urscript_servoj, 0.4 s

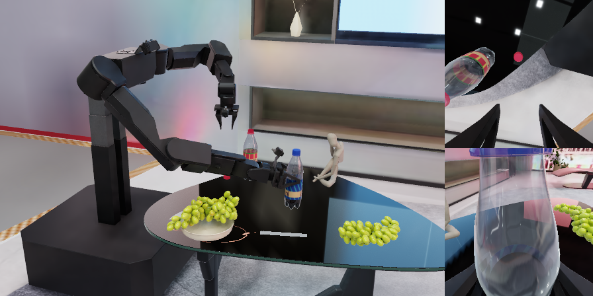R joints -45 -3 60 -40 -44 -17 -7, 659 57 141, 92 35 -19, 36 -93 0, 61. L joints 80 -65 -101 119 72 -19 -74, 304 270 240, -1 0 -100, -96 -27 1, 44. Camera 996 -1664 893, -32 88 -34, 94 35 0
servoj([-0.7906, -0.0584, 1.0526, -0.6916, -0.7720, -0.2964, -0.1194]) # right
rq_move(101) # right
servoj([1.4043, -1.1351, -1.7673, 2.0698, 1.2522, -0.3237, -1.2940]) # left
rq_move(142) # left

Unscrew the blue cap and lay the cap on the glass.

servoj([-0.7940, -0.0607, 1.0548, -0.7000, -0.7679, -0.3004, -0.1165]) # right
rq_move(129) # right
rq_move(138) # left
